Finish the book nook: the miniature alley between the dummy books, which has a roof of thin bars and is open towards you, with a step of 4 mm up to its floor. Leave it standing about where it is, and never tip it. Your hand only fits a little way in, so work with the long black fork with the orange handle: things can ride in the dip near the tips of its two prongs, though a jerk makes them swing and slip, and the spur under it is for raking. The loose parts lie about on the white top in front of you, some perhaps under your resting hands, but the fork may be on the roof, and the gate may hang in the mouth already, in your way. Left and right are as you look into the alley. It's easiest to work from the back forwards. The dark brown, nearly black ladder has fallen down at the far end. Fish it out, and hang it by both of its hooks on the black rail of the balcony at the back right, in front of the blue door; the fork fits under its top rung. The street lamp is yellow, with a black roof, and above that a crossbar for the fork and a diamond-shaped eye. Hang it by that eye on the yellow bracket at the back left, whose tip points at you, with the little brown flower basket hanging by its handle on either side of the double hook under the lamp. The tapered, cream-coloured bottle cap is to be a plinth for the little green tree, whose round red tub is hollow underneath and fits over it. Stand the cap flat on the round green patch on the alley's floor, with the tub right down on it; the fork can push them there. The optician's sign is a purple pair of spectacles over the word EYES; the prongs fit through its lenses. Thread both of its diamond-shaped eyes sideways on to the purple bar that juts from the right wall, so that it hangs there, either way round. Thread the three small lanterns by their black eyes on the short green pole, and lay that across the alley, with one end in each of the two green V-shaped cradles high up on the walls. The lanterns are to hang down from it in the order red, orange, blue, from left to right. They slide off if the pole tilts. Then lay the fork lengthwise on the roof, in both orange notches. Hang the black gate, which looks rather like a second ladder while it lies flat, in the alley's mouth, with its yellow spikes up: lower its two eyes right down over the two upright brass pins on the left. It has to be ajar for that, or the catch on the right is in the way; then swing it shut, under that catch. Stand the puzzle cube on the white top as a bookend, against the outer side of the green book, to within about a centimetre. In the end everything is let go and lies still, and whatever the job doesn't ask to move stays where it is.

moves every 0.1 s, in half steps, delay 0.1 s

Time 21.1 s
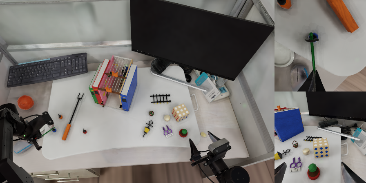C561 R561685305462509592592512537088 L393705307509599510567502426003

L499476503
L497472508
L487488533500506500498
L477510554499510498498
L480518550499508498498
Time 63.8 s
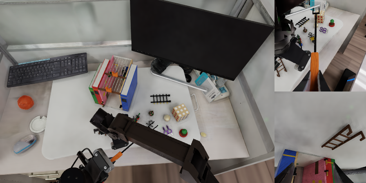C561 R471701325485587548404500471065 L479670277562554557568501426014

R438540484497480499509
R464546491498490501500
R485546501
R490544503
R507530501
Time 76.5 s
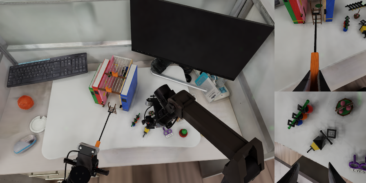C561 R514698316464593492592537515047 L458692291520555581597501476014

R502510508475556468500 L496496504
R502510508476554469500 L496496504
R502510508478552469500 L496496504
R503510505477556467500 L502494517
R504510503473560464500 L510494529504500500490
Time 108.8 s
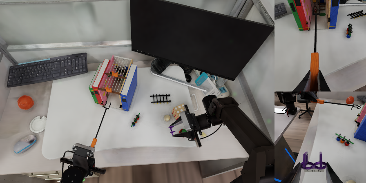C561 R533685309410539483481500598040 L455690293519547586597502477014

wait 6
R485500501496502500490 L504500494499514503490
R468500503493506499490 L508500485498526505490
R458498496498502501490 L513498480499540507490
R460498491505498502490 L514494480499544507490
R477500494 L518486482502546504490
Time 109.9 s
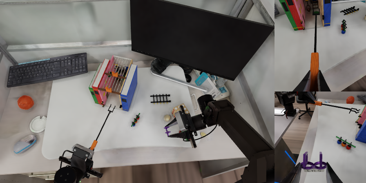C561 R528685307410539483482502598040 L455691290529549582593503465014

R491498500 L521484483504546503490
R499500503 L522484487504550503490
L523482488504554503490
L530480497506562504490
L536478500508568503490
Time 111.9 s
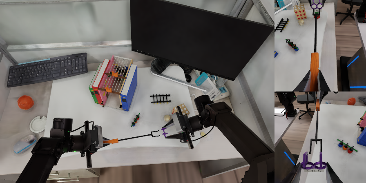C561 R526685307410539482481501598040 L472684296583553519521501402014

hold
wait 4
R486496498496500497490
R474494497491502495490
R468498498496502496490
R470504499
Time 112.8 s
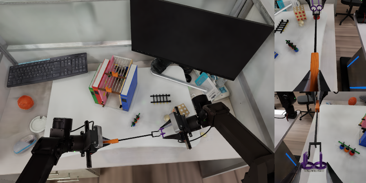C561 R523685306410539481481504598040 L472684296583553519521501402014

R481514498503500496490
R490520498505498497490
R497516499
R498510501
R499506503503500496523
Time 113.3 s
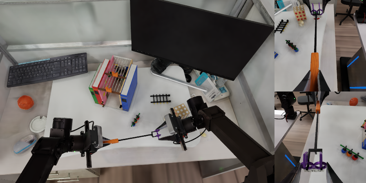C561 R519686305410539481481503598040 L472684296583553518521501402014

R501506502503500496523
R502508504502502495515
R502508504
R501504502
hold
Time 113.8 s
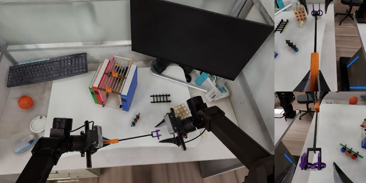C561 R519687305410540481481503598061 L472684296583553518521501402014

hold
R524500499504496500500
R547496497510490502500
R559494507503496501500
R555492511494502501500
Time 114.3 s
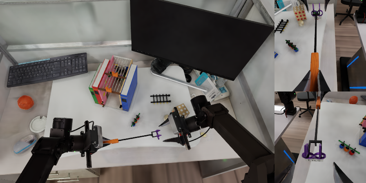C561 R525687306411542481480500598061 L472684296583553518521501402014

R533494508492504502500 L491500495498492501490
R511496499 L484500490497486499490
R501496497 L467504478496470500490
L455506471494460501490
L447506470494450501490
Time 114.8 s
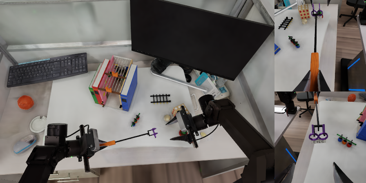C561 R530686308411542482481502598061 L468683292581552528532500405014

L448508468491444500490
L452510470491442500490
L454510474491440500490
L457510481491438500490
L460510486493436499490
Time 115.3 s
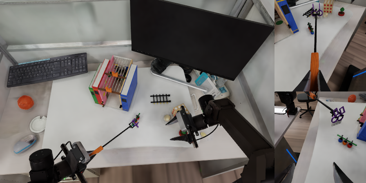C561 R530686307411541481481503598061 L457683284560552560571499430014

L466508494495442498490
L468506503497446499490
L470504508498452501490
L472500511503456501490
L474498515503458501490
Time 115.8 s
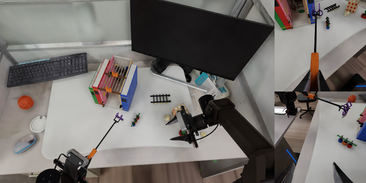C561 R530686308410540481481503598061 L455684282541554574588498452014

L476496514504458498490
L479496521504454498490
L482492527506452499490
L501494555510468502490
L516492581514484502490
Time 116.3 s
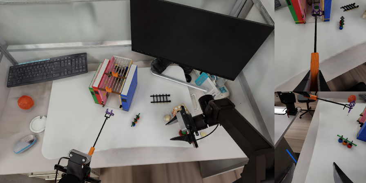C561 R530686308410540481481503598061 L454686284522555580597500474014

L523492596513496500490
L523488596512500501490
L517486592511498499490
L515484589511496499490
L507484568510494497490
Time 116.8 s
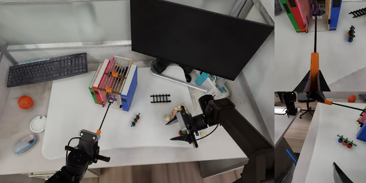C561 R530686308410540481481503598061 L459689303518555581597502477014

L498488550506492499490
L494490528504492500490
L492488515507492501490
L494486510509492500490
L492486511507492501490
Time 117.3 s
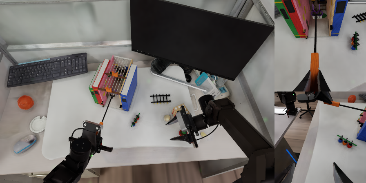C561 R530686308410540481481503598061 L460689310518555581597501478014

L489488510507492501490
L489488510507492501490
L493490508504494500490
L496494504
L498498501
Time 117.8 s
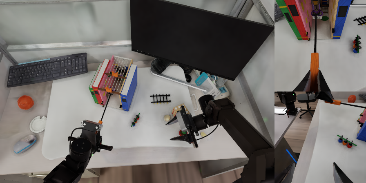C561 R530686308410540481481503598061 L459688311516553583598502480014

hold
hold
hold
hold
L503498514502502499490
L503496530503504501490
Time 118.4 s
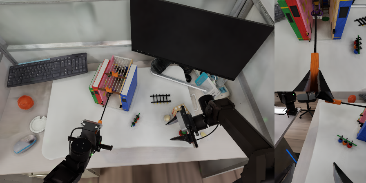C561 R530686308410540481481503598061 L459688311515553583598502481014

L506494553504508500490
L509492567506510499490
L510492566504510498490
L511492559504508498490
L510492547502504499490
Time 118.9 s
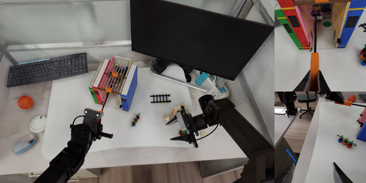C561 R530686308410540481481503598061 L459688325518553583598502478014

L510492538
L513492522
L518494509
L514496502
L507496501
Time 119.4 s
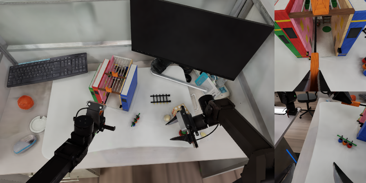C561 R530686308410540481481503598061 L462687330519553583597502477014

hold
hold
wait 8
L504500500
L510500497499498498490
L513500496
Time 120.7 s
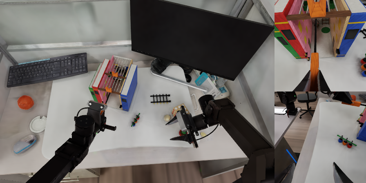C561 R530686308410540481481503598061 L463686330519552583597502477014

L512500496
L510502497
L512504496
L512504496
L512502496
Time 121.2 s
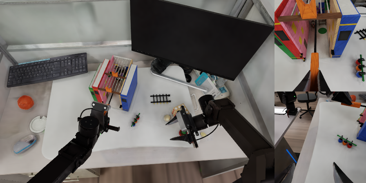C561 R530686308410540481481503598061 L467686329519552583597501477014

L511500495
L511502495
L511504495
L512504496
L507502496
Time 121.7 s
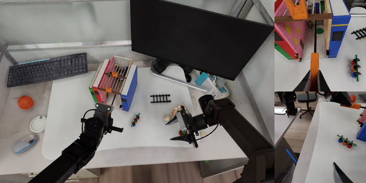C561 R530686308410540481481503598061 L470686328519552583597501477014

hold
L497508499
L496514500
L496518500
L497522499
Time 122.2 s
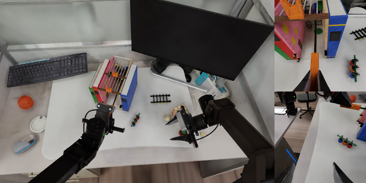C561 R530686308410540481481503598061 L471687328519552583597501477014

L496520496
L496516491
L495512489
L494512487
L492510484
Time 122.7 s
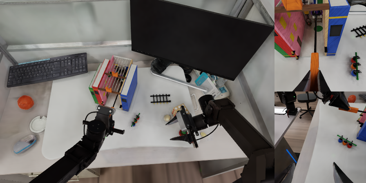C561 R530686308410540481481503598061 L470690327519552583597501477014

L491508482
L491506482
L490508480
L482508464
L473510449496500504490
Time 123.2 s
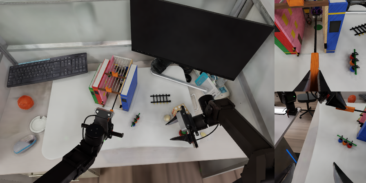C561 R530686308410540481481503598061 L469689323519551584597501477014

L457510417496500504490
L443512390496498506490
L438516379498496505490
L437524382496494506490
L453518409500496504490
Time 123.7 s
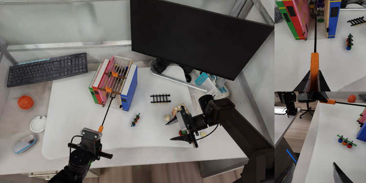C561 R530686308410540481481503598061 L460687302520547586597501477014

L471508436502500504490
L484508468
L489514487
L492516497496498506490
L495514498
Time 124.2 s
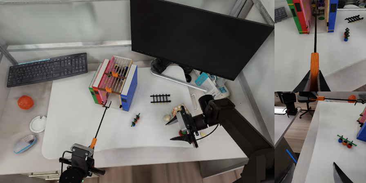C561 R530686308410540481481503598061 L456687292521545587597500476014

L495512498
L495510498
L496510497
L497508499
L497504499
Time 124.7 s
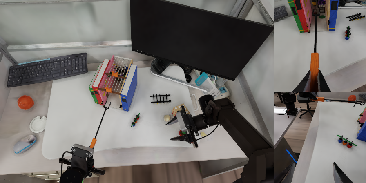C561 R530686308410540481481503598061 L455688292520546587597502477014

hold
hold
hold
hold
R500506500488502486500 L501480502498502501490
R501510502474504470500 L501462502496506502490
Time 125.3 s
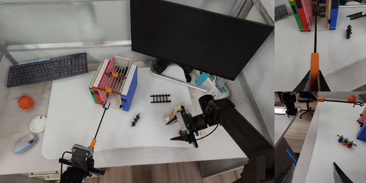C561 R530686308411541481481504598061 L455688292519546586597502477014

R504518504465508452491 L499420507495510503490
R509522505461512443491 L497392508491512504490
R510522506464518440494 L498374510491514504490
R509524509467522438500 L497380508489516505490
R509522509474526437500 L497406508493510504490
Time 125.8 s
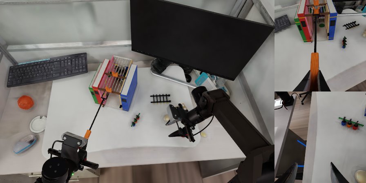C561 R530688310427564475495531595053 L453664294523550583596502472014

R510522511478528437500 L498430510497504499490
R511520513485534438500 L500468504
R512520514490536438500 L503490501
R511518517496540442500 L504500498
R512518519501542444500 L504498498
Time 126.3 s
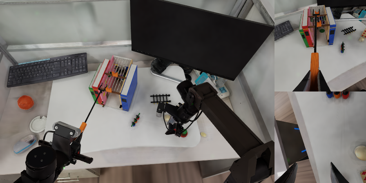C561 R530692313457587478532538587053 L452652296524552582596502471014

R512516519507546447500 L504498500
R511514522513548449500 L504498500
R510512524519548453500 L503498501
R510512524524550455500 L502496499
R509510527532550460500
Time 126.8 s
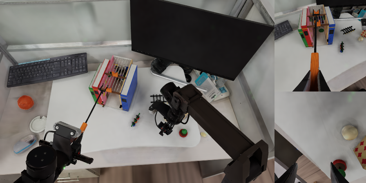C561 R531695315488599492569514571053 L453653296525552582595502470014

R507510528536552464500
R510510529540552469500
R510508529544552472500
R508506530548550476500
R505504529553548481500
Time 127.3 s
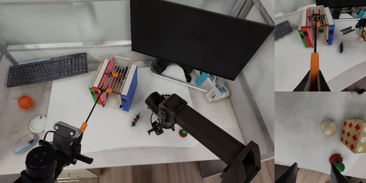C561 R532698318514598516589480541053 L453652296525552582595502470014

R505504529556548486500
R506500530558546491500
R506498530563544496500
R506496530564542498500
R503492530566540503500
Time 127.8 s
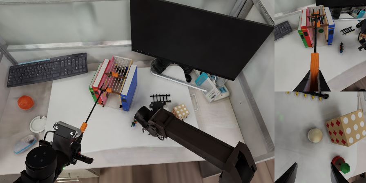C561 R532701322533583545593465496053 L453652296525552582595502470014

R503490530568538507500
R504492527567534509500
R503492525568530511500
R502490526571528516500
R498486528573528522500
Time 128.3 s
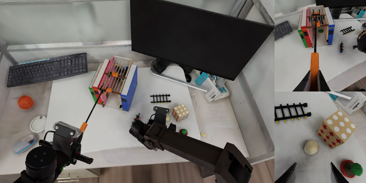C561 R532703325541563566591479464053 L453652296525552582595502470014

R502488521559520516500
R506492513545512505500
R506490508529506499500
R504484507519504497500
R504480507514502497500
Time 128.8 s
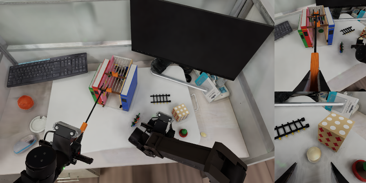C561 R532704327543546578588499452053 L453652296525552582595502470014

R505482506512502496500
R505482506512502496500
R505482506512502496500
R504486504507502496500
R501490502
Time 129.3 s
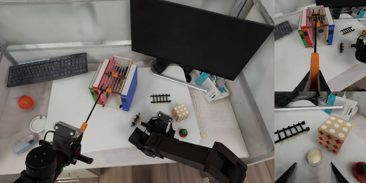C561 R533703328544543579587501451053 L453652296525552582595502470014

R501494502
hold
hold
hold
R503516514500498500500
R503532530502496499500
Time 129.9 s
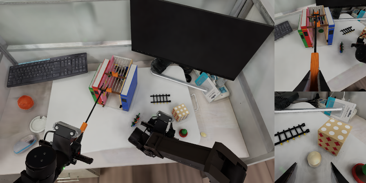C561 R533703328544541580587501451053 L453652296525552582595502470014

R511546535500500500500
R517552530
R510536515
R499520507
R494510501497498504465
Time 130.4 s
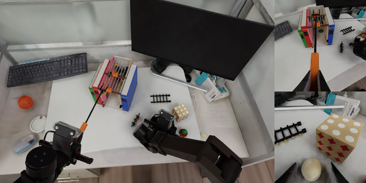C561 R536709334545539580587501450053 L453652296525552582595502470014

R496512500497498504465
R495512498496498502478
R495512498496498502490
R496512497496498502490
R496512497496498502490
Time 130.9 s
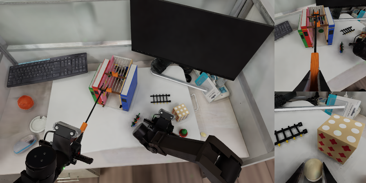C561 R536709334545539580587501450029 L453652296525552582595502470014

R498494496
R497478495494498501490
R474450484494496501490
R452424475
R416422470504494500490
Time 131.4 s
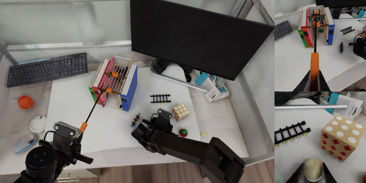C561 R530703332542544580588501453029 L453652296525552582595502470014

R399434467505490497490
R384452477506486495490
R378458487507484492490
R375470504507484492490
R375480513507482492490
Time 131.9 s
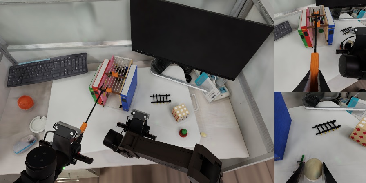C561 R499696327530545584594501465029 L453652296525552582595502470014

R377498527507482492490
R377510536508482494490
R392522542508482494490
R404528545506484495490
R434520539507492501490
